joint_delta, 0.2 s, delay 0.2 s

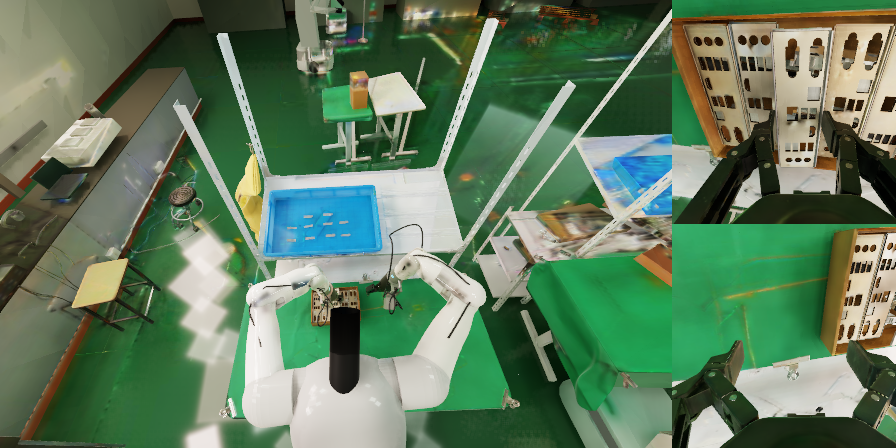R joints 115 -46 -84 81 -88 -76 -50, 428 -203 128, 12 21 -97, 5 97 22, 95. L joints -112 81 91 -74 101 74 28, 434 5 72, 13 -16 -98, 5 99 -16, 46. Camera -98 9 1373, 62 -3 -78, -9 -99 -3

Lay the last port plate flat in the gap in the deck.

R500500500500500500500501 L516500506508510487503455
